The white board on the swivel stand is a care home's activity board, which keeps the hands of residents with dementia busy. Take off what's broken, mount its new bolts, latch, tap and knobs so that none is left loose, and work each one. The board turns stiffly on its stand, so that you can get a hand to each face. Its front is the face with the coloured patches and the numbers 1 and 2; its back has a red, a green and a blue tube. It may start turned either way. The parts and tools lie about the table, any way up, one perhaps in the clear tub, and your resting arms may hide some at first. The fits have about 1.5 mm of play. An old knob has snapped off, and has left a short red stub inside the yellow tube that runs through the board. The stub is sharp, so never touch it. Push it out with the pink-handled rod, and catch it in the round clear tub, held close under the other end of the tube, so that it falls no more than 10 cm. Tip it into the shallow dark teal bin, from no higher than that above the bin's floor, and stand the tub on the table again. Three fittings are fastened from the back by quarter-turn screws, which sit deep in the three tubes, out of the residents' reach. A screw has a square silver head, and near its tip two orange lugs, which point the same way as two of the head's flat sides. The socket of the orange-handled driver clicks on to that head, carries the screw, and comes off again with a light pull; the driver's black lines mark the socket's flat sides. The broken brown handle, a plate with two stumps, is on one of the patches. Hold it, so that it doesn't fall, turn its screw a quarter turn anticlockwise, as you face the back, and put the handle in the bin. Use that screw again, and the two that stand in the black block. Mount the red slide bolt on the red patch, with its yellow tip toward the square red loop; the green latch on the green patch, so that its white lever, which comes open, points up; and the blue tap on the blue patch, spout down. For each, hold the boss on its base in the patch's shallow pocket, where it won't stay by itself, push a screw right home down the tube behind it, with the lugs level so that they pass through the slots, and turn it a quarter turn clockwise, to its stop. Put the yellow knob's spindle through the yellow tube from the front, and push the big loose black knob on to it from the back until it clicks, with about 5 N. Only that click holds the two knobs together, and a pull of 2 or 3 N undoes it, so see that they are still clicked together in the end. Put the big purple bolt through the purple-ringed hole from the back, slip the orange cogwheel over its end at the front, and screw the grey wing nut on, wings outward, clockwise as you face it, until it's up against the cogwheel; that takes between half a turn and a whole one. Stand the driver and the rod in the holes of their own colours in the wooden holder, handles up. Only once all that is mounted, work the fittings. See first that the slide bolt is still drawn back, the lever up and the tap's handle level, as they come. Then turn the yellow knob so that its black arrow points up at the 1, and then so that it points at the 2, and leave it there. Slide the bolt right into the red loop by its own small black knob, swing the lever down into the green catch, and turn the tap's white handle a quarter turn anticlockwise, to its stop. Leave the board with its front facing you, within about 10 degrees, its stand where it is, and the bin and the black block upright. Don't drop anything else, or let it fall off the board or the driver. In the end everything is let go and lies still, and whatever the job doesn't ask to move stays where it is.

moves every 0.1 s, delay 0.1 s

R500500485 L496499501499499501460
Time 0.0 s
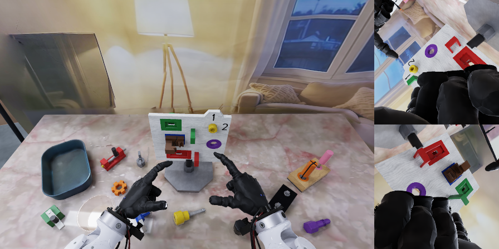C545 R520633321403512520481507402096e581612202 L488636319598480501500504600082e413616212

R500500470 L492499501498497501460
R499502466 L491499501499497501460
R500502481 L484495504497494503462
R500501494 L476491510494490505473
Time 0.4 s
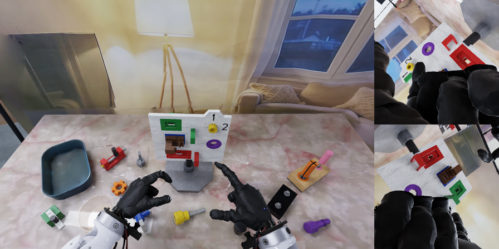C545 R519633312403512519481507402096e581610197 L483635321598484509493508599014e412615210

L475483515494488505500
L478478518494487505500
L484480516495490504500
L489477518496491504500
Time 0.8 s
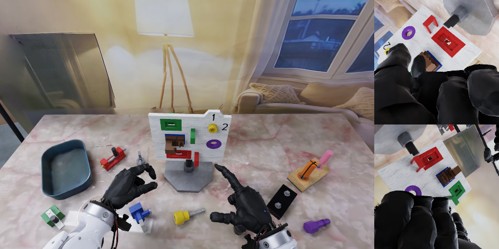C545 R519633312403512519481507402096e581609196 L475629328596493526476516596011e412615209

L491475522495490504500
L492468525496490504500
L492468526496490504500
L493468527496490504500
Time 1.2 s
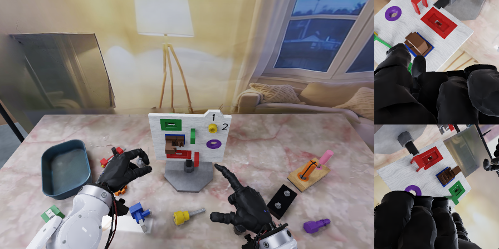C545 R519633312403512519481507402096e581609196 L471621336592502539462521590011e413616214

L494468526496490504500
L500470526496489505500
L505472527495488505500
L513480523496491503500
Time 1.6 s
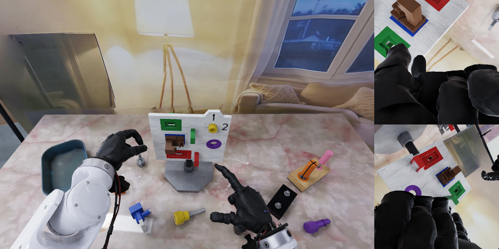C545 R519633312403512519481507402096e581609196 L469612347583513554445526579011e417619226

L516487519498494502500
L513497516498498502500e521505520
L509499515e522505512
L503501518499502499500
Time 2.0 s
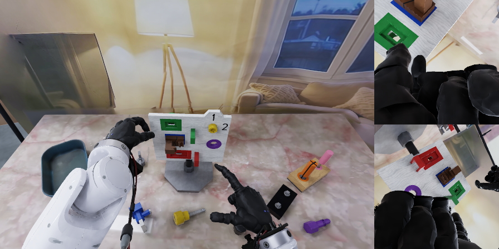C545 R519633312403512519481507402096e581609196 L474609354581517556441526577011e422621239

L499501521500504500500
L496499526501508500500
L496499528500510500500e501496521
L497499530500511500500e501494525
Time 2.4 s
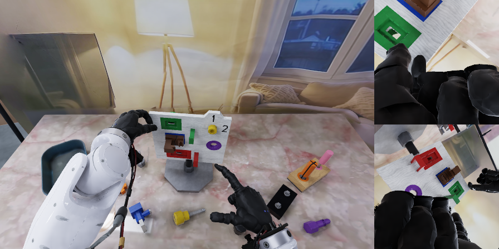C545 R519633312403512519481507402096e581609196 L475609363588516545452526584011e423619246

L499499531500511500500
L502499531500512501500
L504499531500512501500
L507499530500512500500
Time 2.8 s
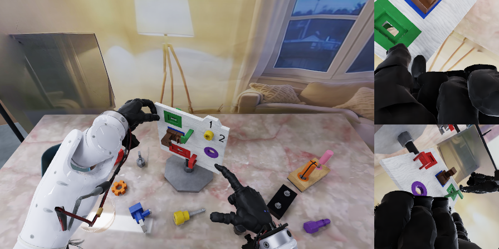C545 R519633312403512519481507402096e581609196 L477609374595516528469526591011e423615258

L509499529500512500500
L513499527500512500500
L518499524500512500500
L523499521500513500500
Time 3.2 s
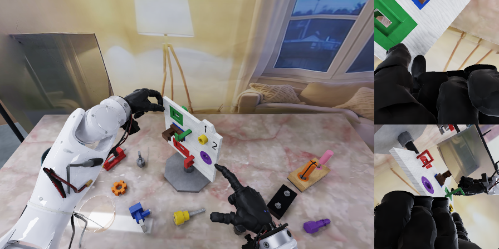C545 R519633312403512519481507402096e581609196 L483609384598516511485526595011e426608270

L525499519500513500500
L527499515500513500500
L528499513499513500500
L530499509499514500500
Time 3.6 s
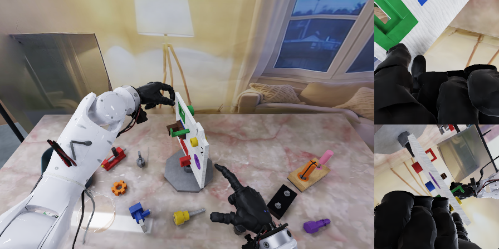C545 R519633312403512519481507402096e581609196 L491609389599516495500526597011e430601279

L531499507500514500500
L528499504500512500500
L526499502499510500500
L519499501500507500500
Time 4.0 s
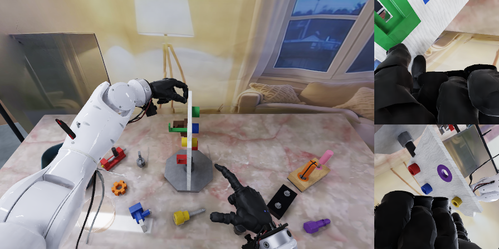C545 R519633312403512519481507402096e581609196 L501609391596516479517526595011e436592288

L514499500500505500500
L507499500
L504499499
L495499501
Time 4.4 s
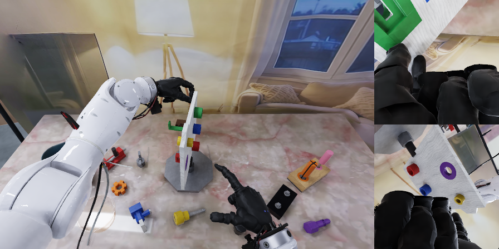C545 R519633312403512519481507402096e581609196 L504609391595516475520526594011e439588291

L488499502
L485499504
L489500503
L492500502
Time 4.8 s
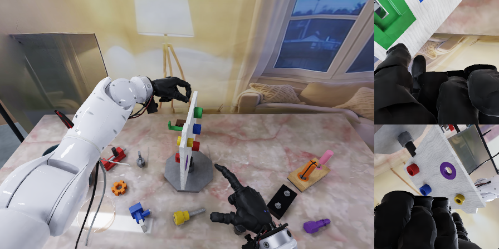C545 R519633312403512519481507402096e581609196 L500609392595516474521526594011e438587291

L492500502
L491500503
L491499503
L492499502
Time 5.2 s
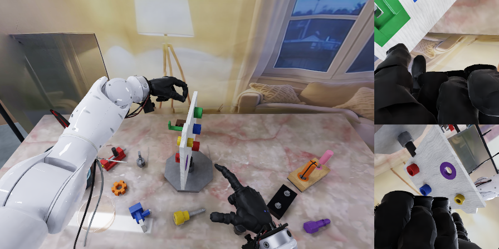C545 R519633312403512519481507402096e581609196 L497609393595516474521526594011e437586292

L492499502
L494500502
L496500502
L498499501
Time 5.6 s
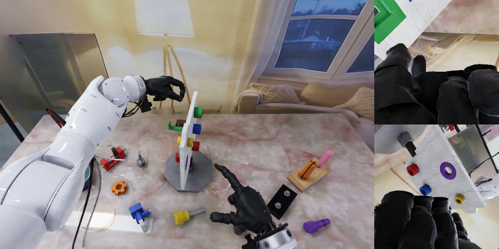C545 R519633312403512519481507402096e581609196 L496609393595516474521526594011e436585292

hold
hold
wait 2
R498501503500499499460 L485500500
R497503506500498498460 L470500500
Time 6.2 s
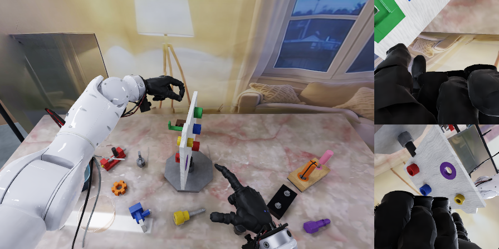C545 R519633313403513519482507402063e582610198 L492609393595516474521526594011e435585292

R496503507500497498460 L465501502
R490507516500494497461 L481501501
R485511525500491495472 L495500500
R483511532500490494500
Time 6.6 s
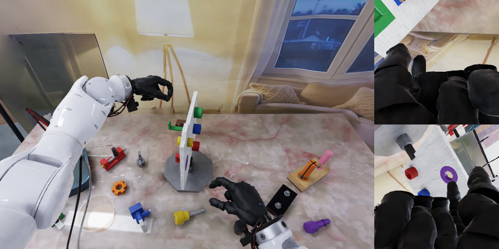C545 R516636318402518511490507401012e582612205 L485609394595516475521526594011e432584292

R483511533500489493500
R486509527500491495500
R485508526500492495500
R481509526500492495500
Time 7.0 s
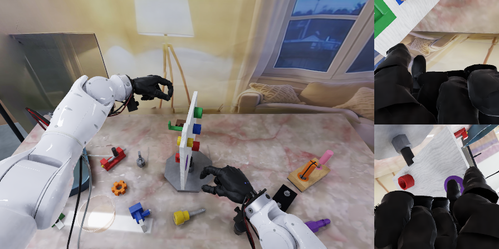C545 R509641330404527497505507400012e580617221 L485609394595516474521526594011e432585292

R481505521501494496500
R483503514500496498500
R484502506
R484501503
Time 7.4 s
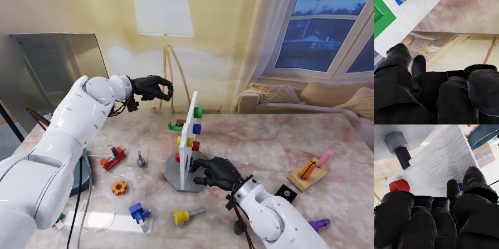C545 R503642336405530492510507401012e578619229 L485609394595516474521526594011e432585292

R484500501
R484500501
R487500500
R488500499
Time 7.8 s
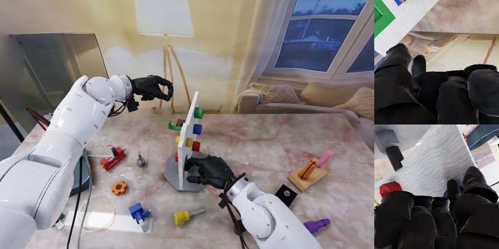C545 R499642336405530493510507401012e575620231 L485609394595516474521526594011e432585292

R492501498
R494501498
R503500495
R509500493
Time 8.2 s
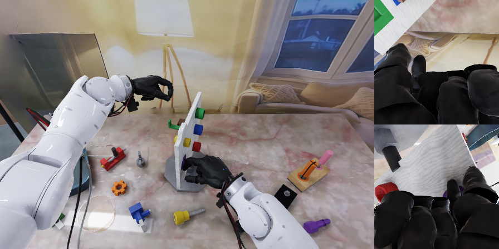C545 R499642335405530492510507401012e576619230 L485609394595516474521526594011e432585292

R513501493
R509501497
R507501498
R507500498
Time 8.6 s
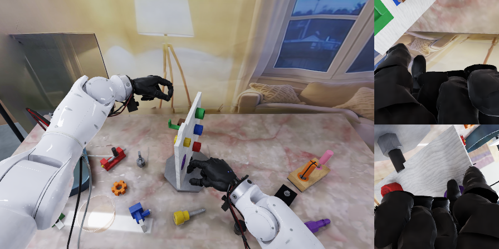C545 R503643334405530492511507401012e578619228 L485609394595516474521526594011e432585292

R508500498
R507500497
R507500497
R507500498
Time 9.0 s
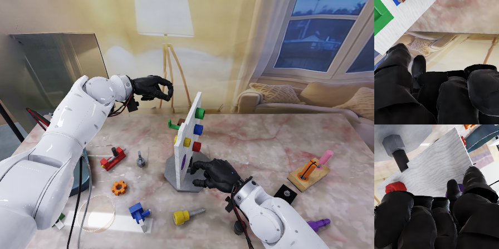C545 R506643333405530492511507401012e579618227 L485609394595516474521526594011e432585292

R505499499
R503499499
hold
hold
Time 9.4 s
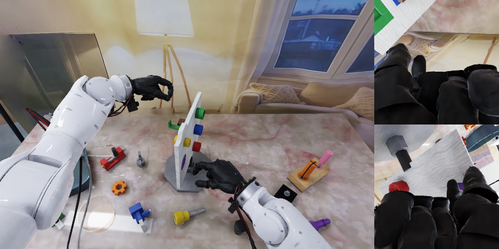C545 R507643332405530492511507401012e580618227 L485609394595516474521526594011e432585291

hold
hold
R503500501500500498535 L501510494506502503540
R505501502500501496535 L502520487511504505540
R512501504500501491518 L502529481513505505522
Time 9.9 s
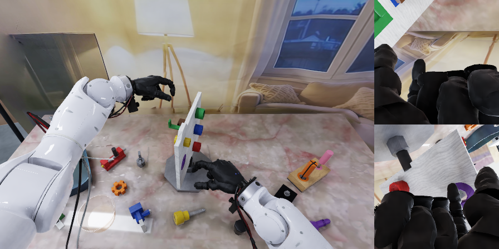C545 R508643333406534492510506401044e582617227 L486613391594523473523516596049e430589288

R517502504500501487500 L502530481513504505500
R523501506500502484500 L502529481513504505500
R524501506500502482500 L503528480513505505500
R525500507500502481500 L502518487507503504500
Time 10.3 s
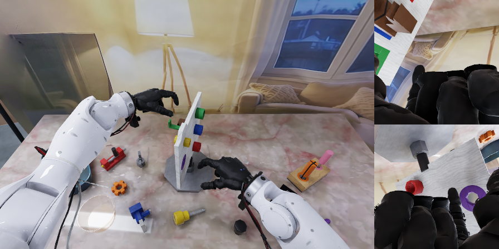C545 R517644335417555494509502400045e588614227 L487623384590533473528501596051e427597283

R526500507500501481500 L501508495
R526499508500501481500
R526500508500502481500
R525499508500502482500
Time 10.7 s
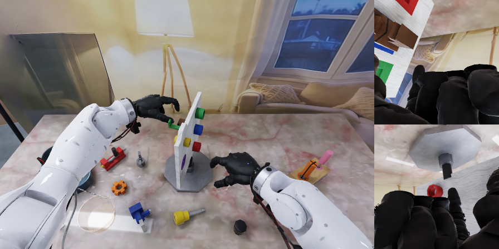C545 R527645337432573495507500400045e593610229 L487624383590534473528501596051e426598281

R524500507500502482500
R524500507500501481500
R523501506500501481500
R524501507500502481500
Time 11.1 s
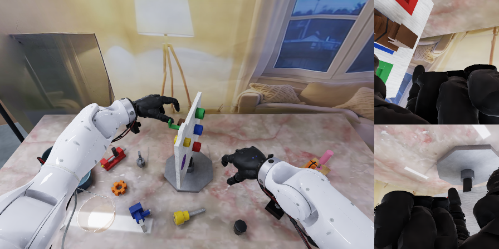C545 R539646340457590496504497400045e597606234 L487624383590534473528500596051e426598281

R523501506499502481500
R523500507499501481500
R523500508500501482500
R524501507500501482500
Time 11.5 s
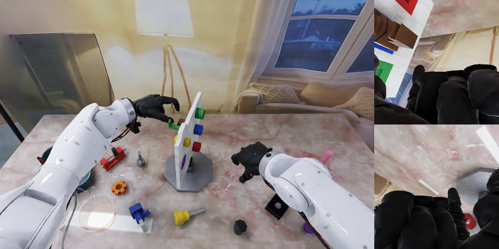C545 R549647342483598495500495400045e599604238 L487624383590534473528500596051e426598282

R524502506500502481500
R524503507499502481500
R523503507499501482500
R524502507499501481500
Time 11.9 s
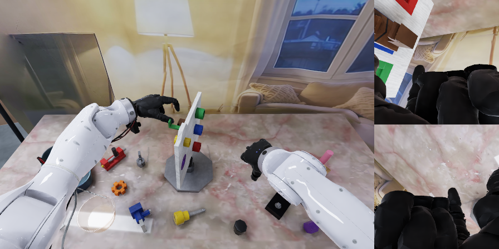C545 R558647345506600494497495400045e599602243 L487624383590534473528500596051e426598282

R524503506499502481500
R523503507499502482500
R522504507499501482500
R523503507499501481500
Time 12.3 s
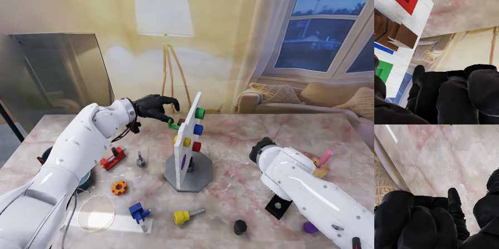C545 R570648347536593493492495400045e598602248 L487624383590534473528500596051e426598282

R523504506499501481500
R522504506499501482500
R523504506499502482500
R523504506499502481500
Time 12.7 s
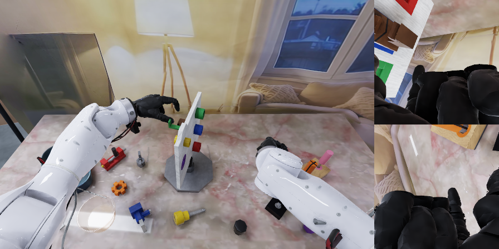C545 R581649350559580491489497401045e596602252 L487624383590534473528500596051e426598282

R523504506499502481500
R521505506499501483500
R518504505499501486500
R514503503499501488500
